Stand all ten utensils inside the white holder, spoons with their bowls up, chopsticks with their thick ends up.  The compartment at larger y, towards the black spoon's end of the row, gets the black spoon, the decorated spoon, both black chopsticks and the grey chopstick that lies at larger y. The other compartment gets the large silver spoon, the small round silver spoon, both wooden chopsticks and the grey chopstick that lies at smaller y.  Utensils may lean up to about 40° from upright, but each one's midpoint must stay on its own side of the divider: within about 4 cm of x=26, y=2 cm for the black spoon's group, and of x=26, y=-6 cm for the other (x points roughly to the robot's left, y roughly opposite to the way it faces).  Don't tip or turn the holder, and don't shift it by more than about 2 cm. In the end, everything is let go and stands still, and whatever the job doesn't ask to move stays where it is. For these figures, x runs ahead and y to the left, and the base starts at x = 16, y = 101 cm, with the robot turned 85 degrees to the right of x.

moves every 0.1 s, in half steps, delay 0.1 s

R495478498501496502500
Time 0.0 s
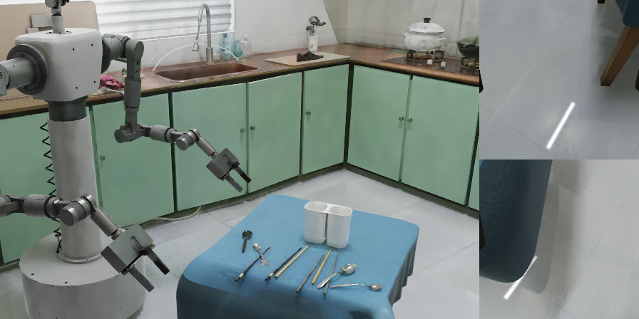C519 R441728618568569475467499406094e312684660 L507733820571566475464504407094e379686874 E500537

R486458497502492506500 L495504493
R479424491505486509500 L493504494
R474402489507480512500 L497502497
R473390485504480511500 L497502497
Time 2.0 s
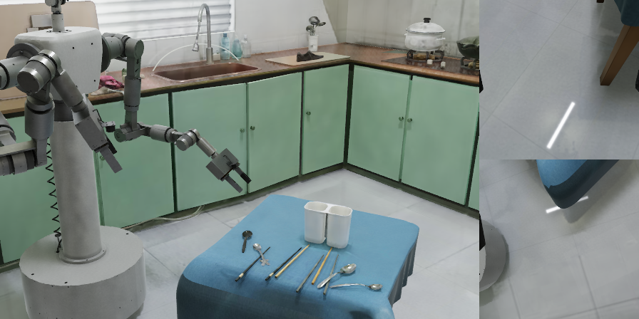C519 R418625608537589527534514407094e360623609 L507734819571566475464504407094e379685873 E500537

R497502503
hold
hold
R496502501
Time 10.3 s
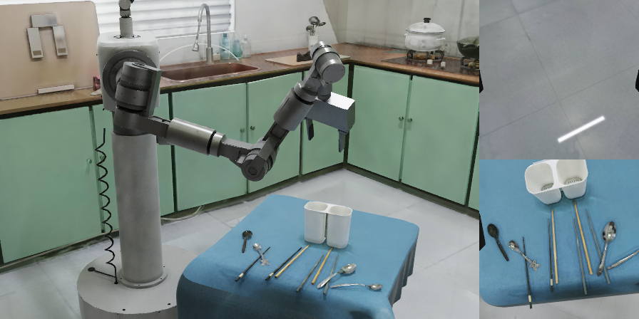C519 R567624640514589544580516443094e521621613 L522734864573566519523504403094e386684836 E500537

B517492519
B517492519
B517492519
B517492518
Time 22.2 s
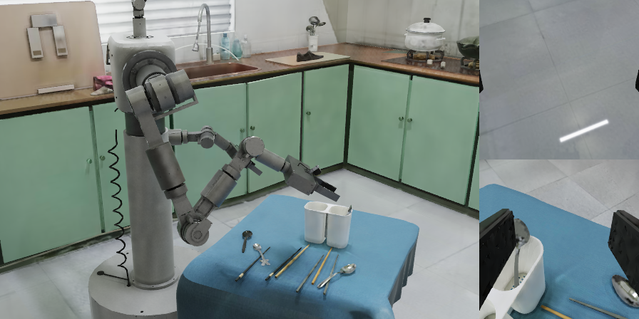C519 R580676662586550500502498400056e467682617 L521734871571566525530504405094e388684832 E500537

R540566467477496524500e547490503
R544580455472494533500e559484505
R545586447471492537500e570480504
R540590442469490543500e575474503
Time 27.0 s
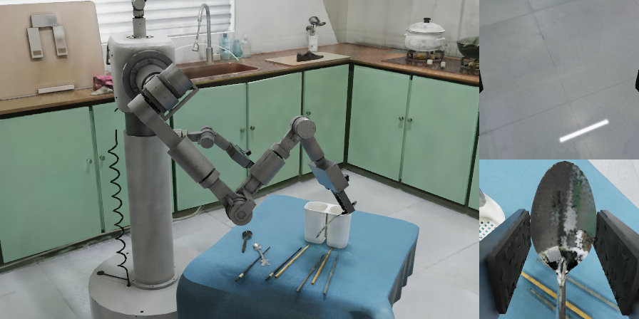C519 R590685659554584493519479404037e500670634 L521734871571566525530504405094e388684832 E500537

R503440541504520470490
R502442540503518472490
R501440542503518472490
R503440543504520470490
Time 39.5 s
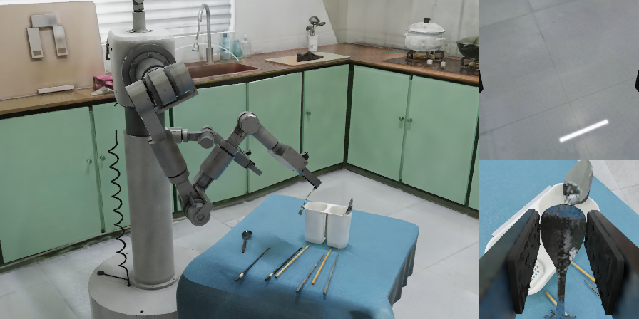C519 R568673682574567501521478405026e463676654 L521734871571566525530504405094e388679831 E500537

R535466509518530485490
R529474507518530485490e504494520
R521482507516528484490e503496509
R513490500514528483490
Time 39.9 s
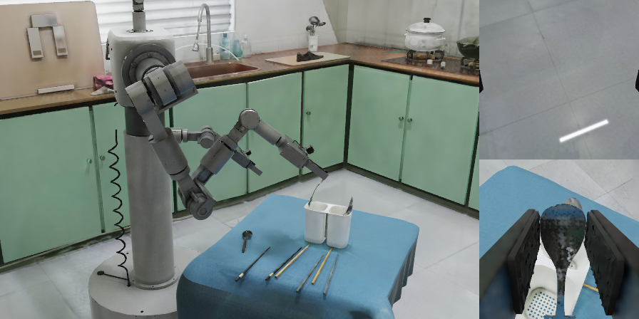C519 R574667684581558492497491401026e462674661 L521734871571566525530504405094e388679831 E500537

R503496499514528483490
R499498502513522487490
R499500502509518490490e507502492
R500498500504510495490e518504485
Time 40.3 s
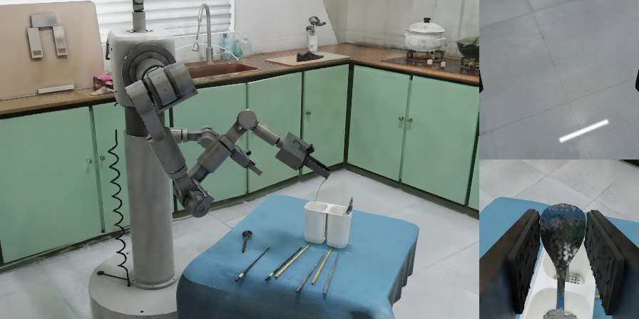C519 R576665684584551482477502403026e459674664 L521734871571566525530504405094e388679831 E500537

R501496496
hold
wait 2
R500510500
R497522501
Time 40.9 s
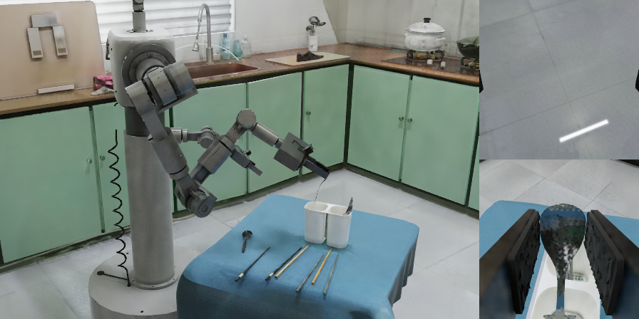C519 R576666685585550480475504403026e460674662 L521734871571566525530504405094e388679831 E500537

R498526499
R498526499e507508471
R498524499e511508468
R498524499
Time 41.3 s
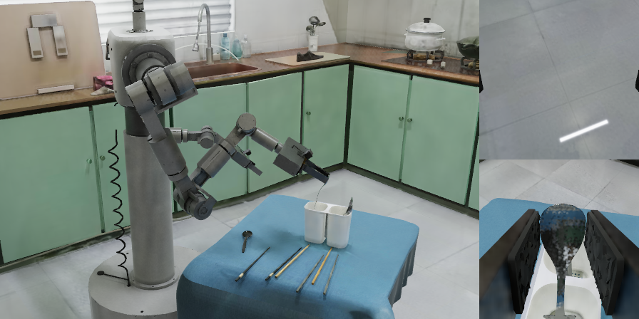C519 R575670684585549479475503403026e459675658 L521734871571566525530504405094e388679831 E500537

R497526501
R497526501
R498524499
R496526499e501504479
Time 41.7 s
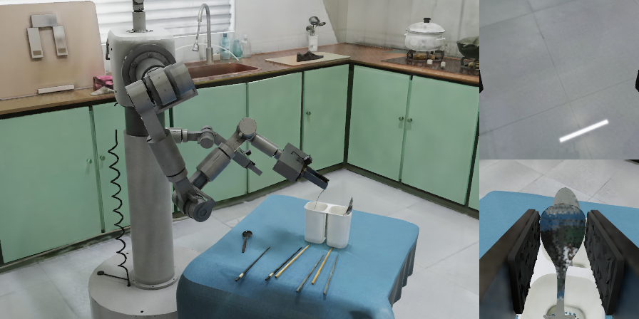C519 R575676684584549480475503403026e459676655 L521734871571566525530504405094e388679831 E500537

R496526501e501504477
R498524499
R498524499
R498526499
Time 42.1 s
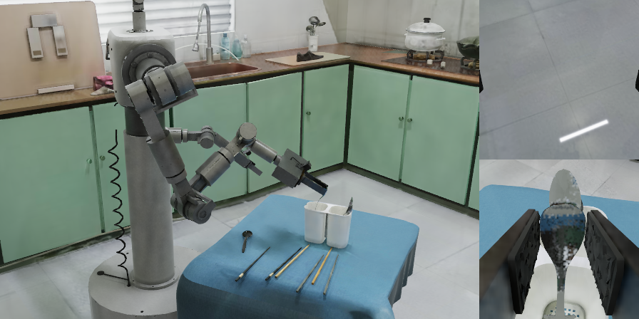C519 R574681684585549479474503403026e458677652 L521734871571566525530504405094e388679831 E500537

R497526501
R497526501
R497526501
R498524499
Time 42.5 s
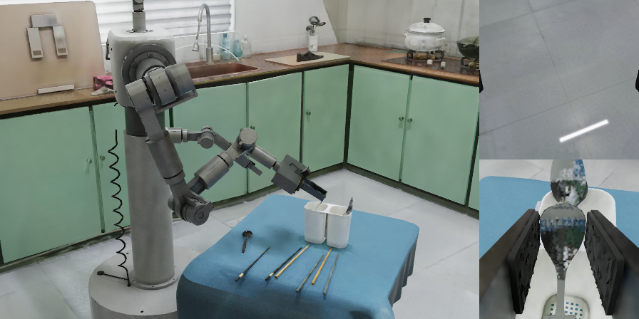C519 R574687685584550480475504403026e456678650 L521734871571566525530504405094e388679831 E500537

R497524501
R497526501
R497526501
R498524499
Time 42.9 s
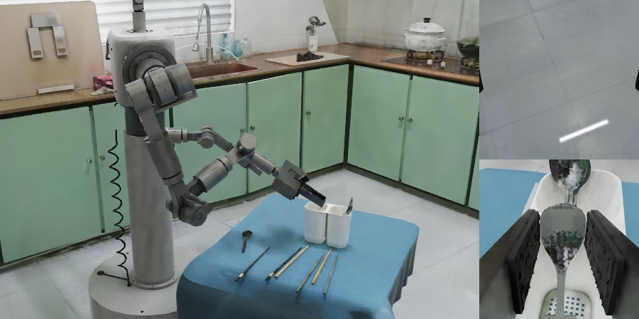C519 R573692685584550480475504403026e455678648 L521734871571566525530504405094e388679831 E500537

R498514499500500500514
R498504499500500500512
R500500500500500500508
hold
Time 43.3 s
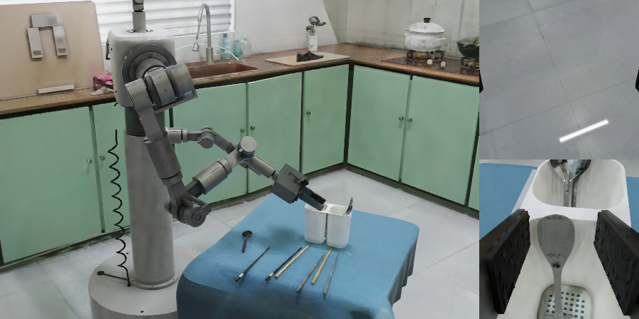C519 R573695685584550480475504403038e454679648 L521734871571566525530504405094e388679831 E500537

hold
hold
R482484505
R461470508
R452450512498494506500
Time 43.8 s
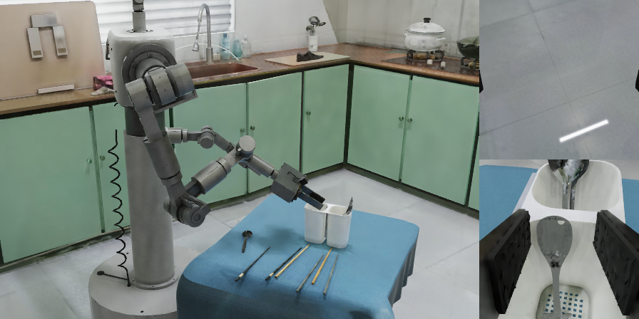C519 R571693685585549480475503403037e453679648 L521734871571566525530504405094e388679831 E500537

R451434514494488511500
R465414512491480516518
R474400508487474521518
R490436505494486511505
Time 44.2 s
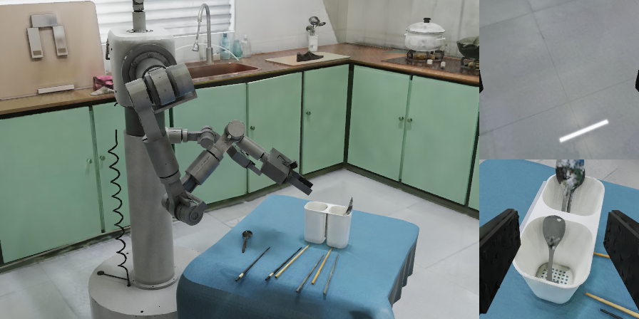C519 R562678687581556485487493401052e452678652 L521734871571566525530504405094e388679831 E500537

R499482504e521498500
Re509500490
hold
hold
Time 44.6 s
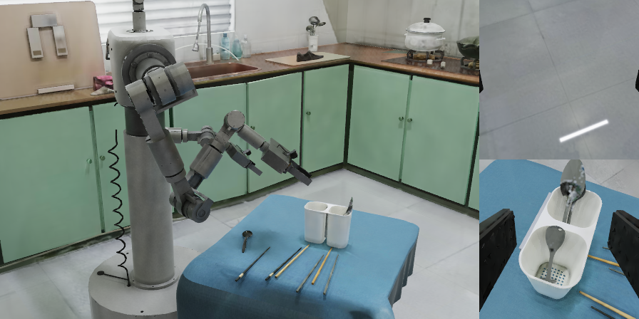C519 R561672687580558488491492401055e457677654 L521734871571566525530504405094e388679831 E500537

hold
R498506506499496504500e503500499
R489528522492488512500e509500497
R474554542484476522500e520500492
R457578553477462532500e530500487
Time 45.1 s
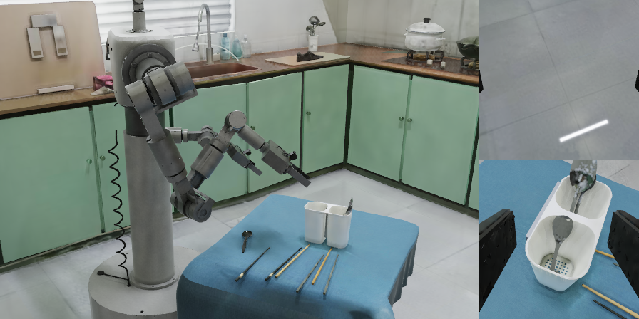C519 R559677691577563491498488401055e459677654 L521734871571566525530504405094e388679831 E500537

R440594554470452541500e537498483
R423604549466446546500e544498481
R411604534462440551500e549496478
R399598513462434553500e551494479
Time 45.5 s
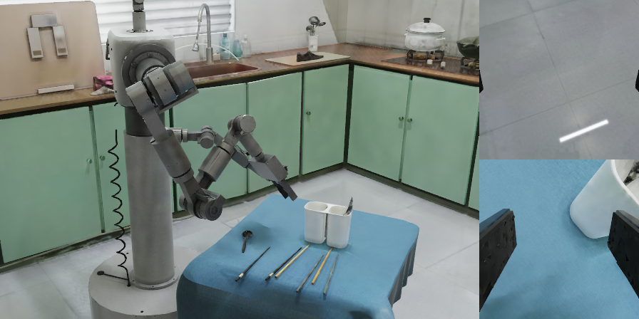C519 R545698702555583499541471413055e467677650 L521734871571566525530504405094e388679831 E500537

R394584495462434553500e550492476
R395570474464436553500e549490478
R403550462469440551500e547490479
R414534453472446546500e540490481
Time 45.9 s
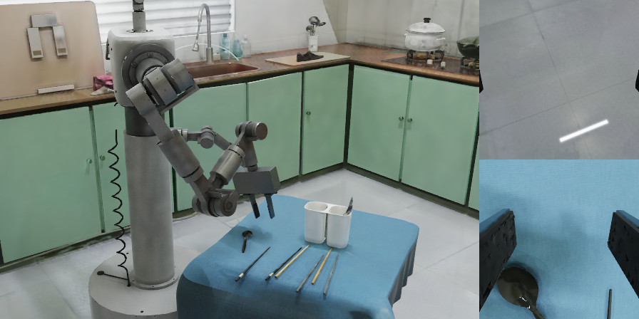C519 R522715700520598492586478453055e477675646 L521734871571566525530504405094e388679831 E500537

R433518455479456539500e532490485
R451508463486468531500e525492489
R474504477492482518500e515494492
R490502491496494507500e505498497
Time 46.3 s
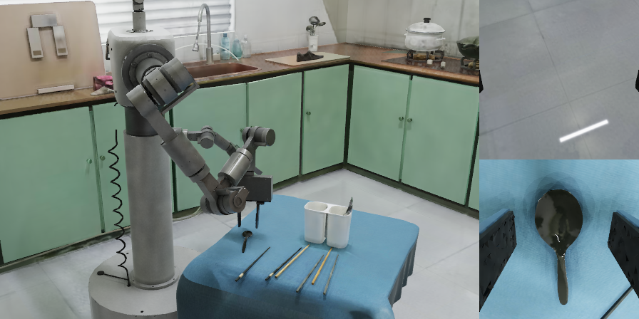C519 R509719692499598481598498483055e483674643 L521734871571566525530504405094e388679831 E500537

hold
hold
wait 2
R501508498500496500500
R501518498500492500500
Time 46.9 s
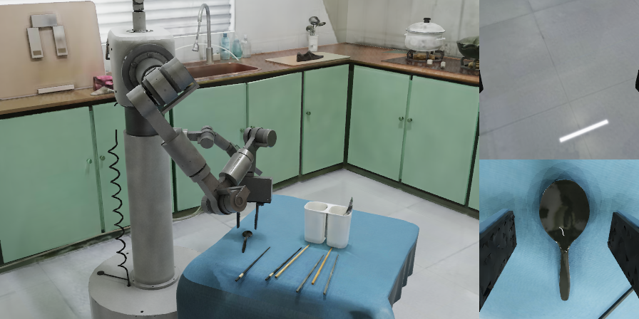C519 R508720691497598479599500485055e484673643 L521734871571566525530504405094e388679831 E500537

R501520498
R501520498
R501522498
R500522500
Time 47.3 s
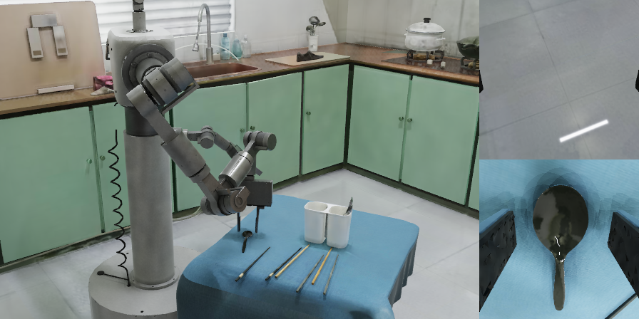C519 R509723691498598479599499488055e483674641 L521734871571566525530504405094e388679831 E500537

R498512499500500500460
R498502499500500500460
R500500500500500500465
R500500500500500500466
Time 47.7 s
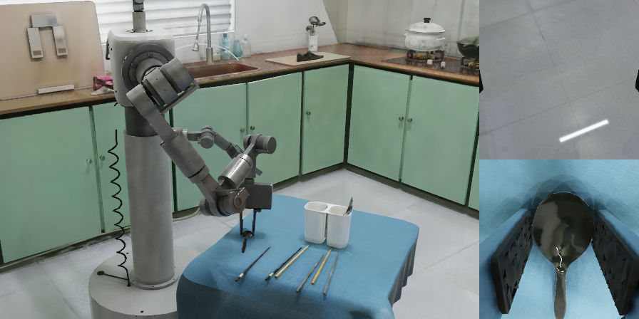C519 R509726691498598479599500488035e483674641 L521734871571566525530504405094e388679831 E500537

R500500500500500500466
R500500500500500500466
R506490500
R515480499
R528466499506506496490
R540454498510512489490
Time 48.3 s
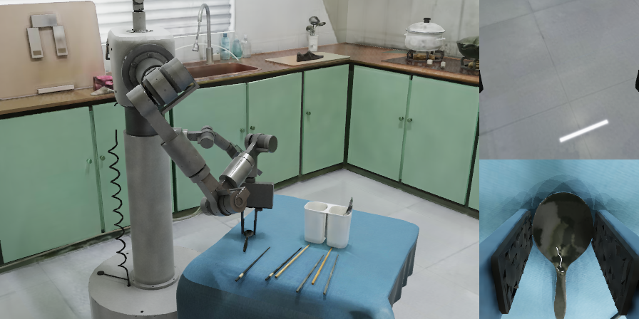C519 R511723690498598480599499487035e484674641 L521734871571566525530504405094e388679831 E500537

R545452498514518483490
R543454497517522480490
R543456497517524480490
R546454496517526480490
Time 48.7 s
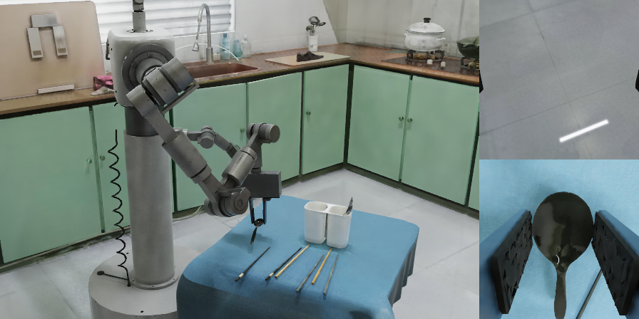C519 R520713690508599490596490473035e486673638 L521734871571566525530504405094e388679831 E500537

R547452497519526479490
R547454497519524479490
R546456496517524480490
R543456497517524480490
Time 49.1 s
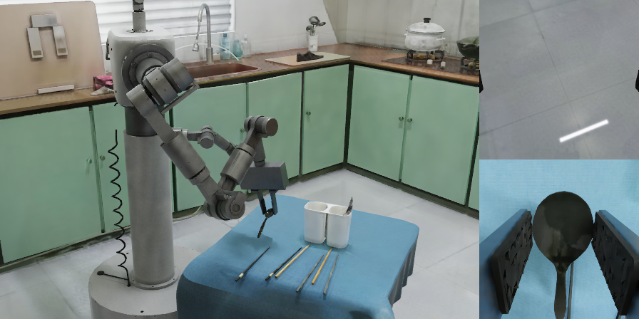C519 R530703690522598501587481454035e485673635 L521734871571566525530504405094e388679831 E500537

R545454498519524479490
R547454497519524479490
R547454497518526478490
R547454497518526478490
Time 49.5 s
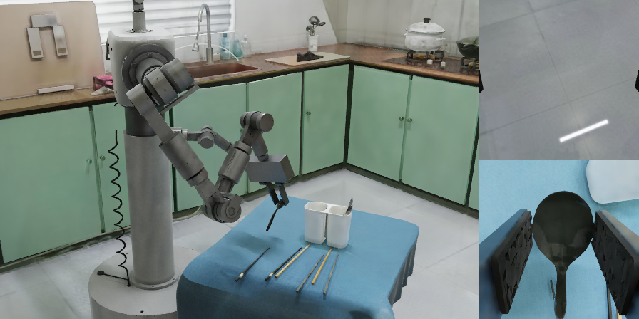C519 R540694689538592509573476436035e484674633 L521734871571566525530504405094e388679831 E500537

R547454497519524481490
R547454497519524481490
R547454497518524478490
R546456496518524478490
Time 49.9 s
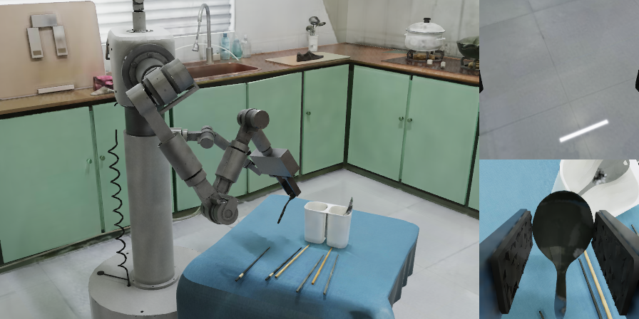C519 R550684688553584512556476420035e483674633 L521734871571566525530504405094e388679831 E500537

R546456496517524480490
R547456497519524481490
R549454497519526479490
R549456497518526478490
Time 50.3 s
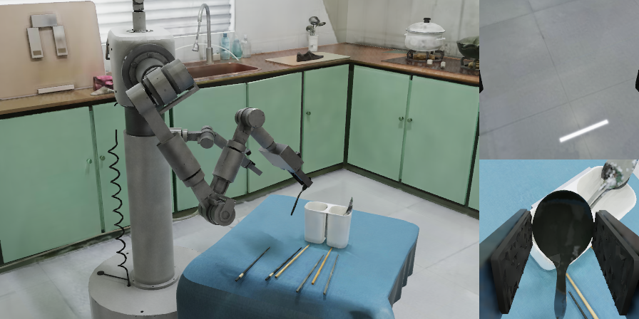C519 R560674687568573511536481409035e481675634 L521734871571566525530504405094e388679831 E500537

R545460498518524478490
R541464497517524480490
R533472496517524480490
R526478498518524478490
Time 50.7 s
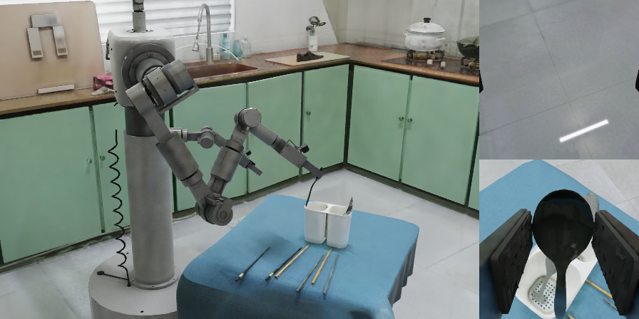C519 R570666686580559506515490402035e477676637 L521734871571566525530504405094e388679831 E500537

R513492500517524480490
R502498501517524480490
R497500501514518483490
R497502501510514489490
